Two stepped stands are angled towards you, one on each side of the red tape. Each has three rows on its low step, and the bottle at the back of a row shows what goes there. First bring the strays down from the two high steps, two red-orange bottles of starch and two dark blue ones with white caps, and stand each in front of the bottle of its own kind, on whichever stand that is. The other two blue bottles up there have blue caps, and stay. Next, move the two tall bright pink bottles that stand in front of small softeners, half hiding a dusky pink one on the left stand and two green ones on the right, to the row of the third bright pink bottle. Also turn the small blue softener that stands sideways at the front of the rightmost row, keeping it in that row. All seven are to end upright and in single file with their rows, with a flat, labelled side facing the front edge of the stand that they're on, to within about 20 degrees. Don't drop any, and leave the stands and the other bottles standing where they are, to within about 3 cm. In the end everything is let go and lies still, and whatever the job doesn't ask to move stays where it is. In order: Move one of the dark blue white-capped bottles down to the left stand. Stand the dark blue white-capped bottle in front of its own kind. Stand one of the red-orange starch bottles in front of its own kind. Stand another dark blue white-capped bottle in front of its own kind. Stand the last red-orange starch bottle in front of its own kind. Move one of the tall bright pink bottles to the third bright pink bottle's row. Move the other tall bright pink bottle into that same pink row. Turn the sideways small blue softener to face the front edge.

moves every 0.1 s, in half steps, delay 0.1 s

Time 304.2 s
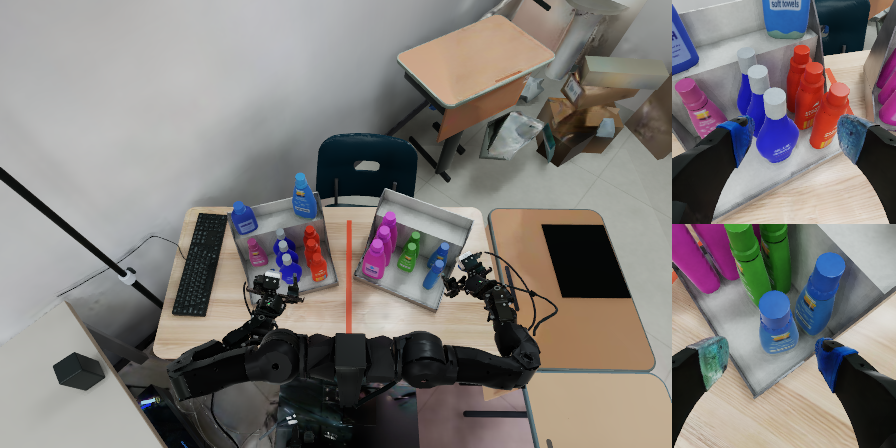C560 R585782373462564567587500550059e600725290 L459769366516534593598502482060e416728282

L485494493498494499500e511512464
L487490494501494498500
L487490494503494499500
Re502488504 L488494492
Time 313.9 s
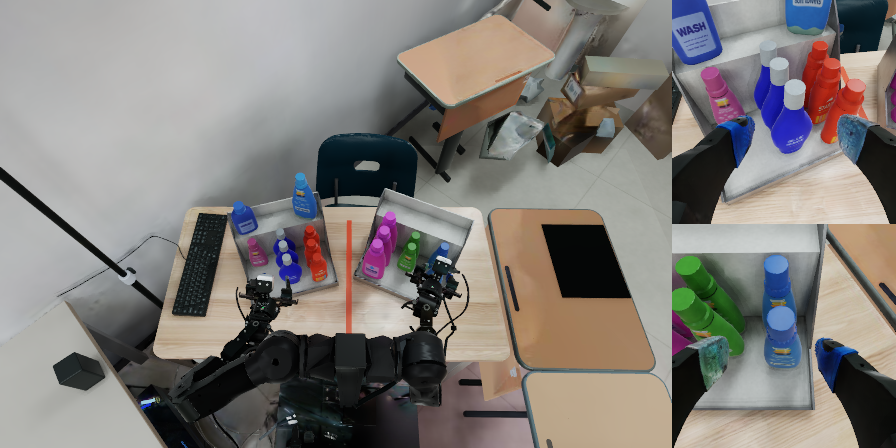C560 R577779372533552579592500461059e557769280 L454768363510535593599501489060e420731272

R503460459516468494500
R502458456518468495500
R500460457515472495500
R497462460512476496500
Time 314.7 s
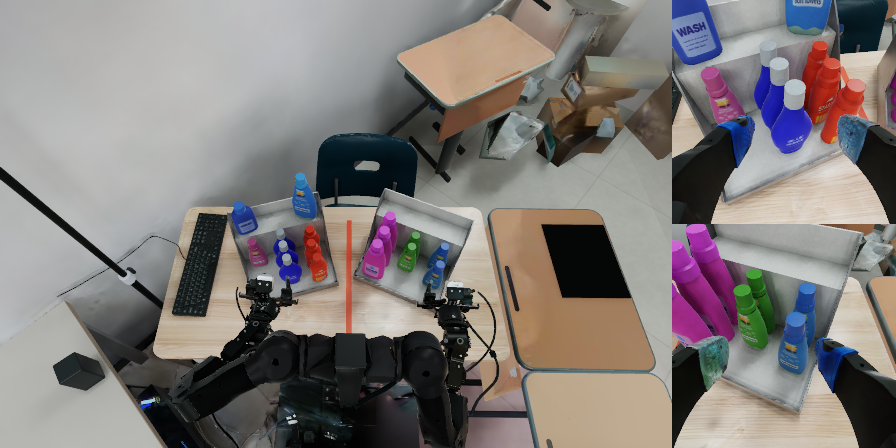C560 R575765358502535593600500497059e562756257 L454768363510535593599501489060e420731272

hold
hold
hold
hold
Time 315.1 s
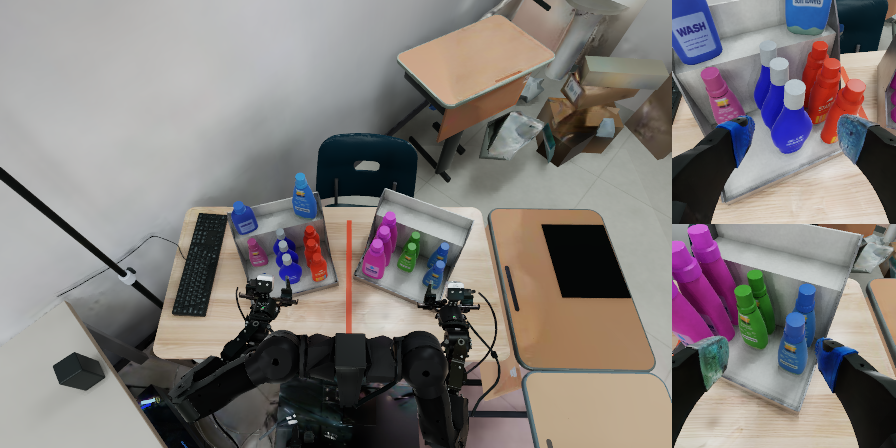C560 R575765358502535594600500498059e562756257 L454768363510535593599501489060e420731272

hold
hold
hold
hold
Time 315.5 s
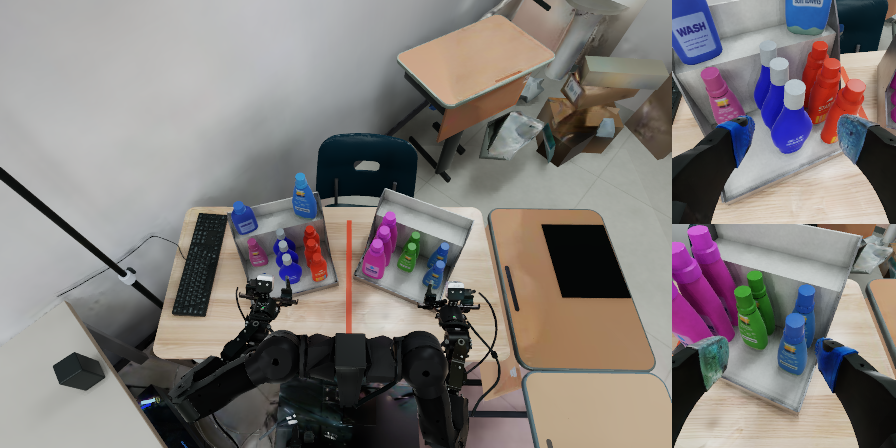C560 R575765358502535594600500498059e562756257 L454768363510535593599501489060e420731272

hold
hold
hold
hold
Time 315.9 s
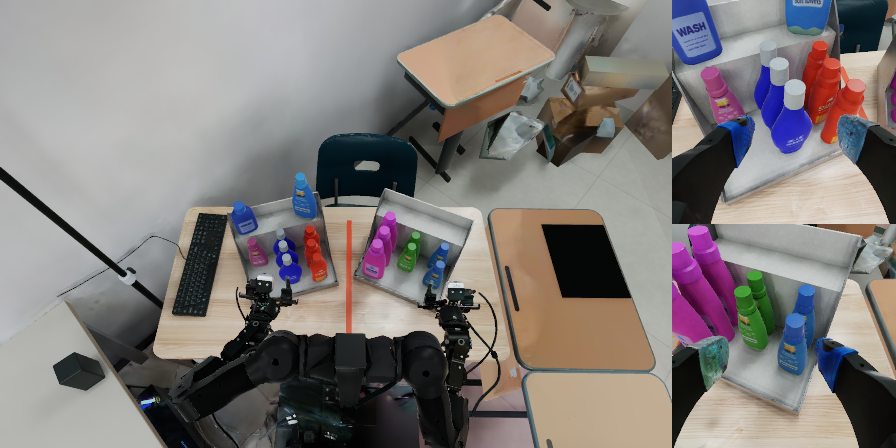C560 R575765358502535594600500498059e562756257 L454768363510535593599501489060e420731272

done
